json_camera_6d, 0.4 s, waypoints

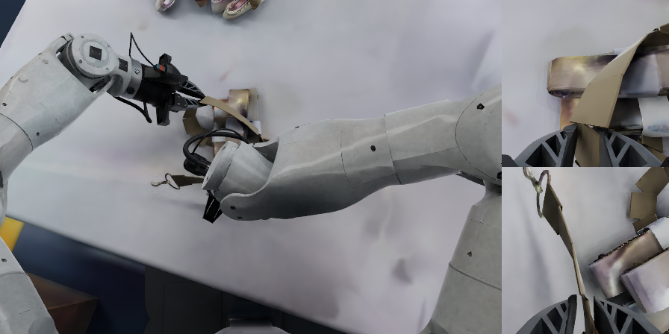R -54 35 773, -22 6 97, 46 -87 16, 12. L -111 -144 860, 73 15 66, 1 97 -24, 12. Camera 869, 0 -24 -97
{"right": {"position": [-0.054, 0.035, 0.773], "rotation": [-0.862, -0.480, -0.163, 0.458, -0.875, 0.158], "gripper": 0.012}, "left": {"position": [-0.111, -0.144, 0.860], "rotation": [0.681, -0.180, -0.710, 0.012, 0.972, -0.235], "gripper": 0.012}}

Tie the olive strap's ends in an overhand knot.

{"right": {"position": [-0.052, 0.031, 0.760], "rotation": [-0.731, -0.667, -0.145, 0.649, -0.745, 0.154], "gripper": 0.000}, "left": {"position": [-0.126, -0.139, 0.861], "rotation": [0.618, -0.204, -0.759, 0.026, 0.970, -0.240], "gripper": 0.000}}
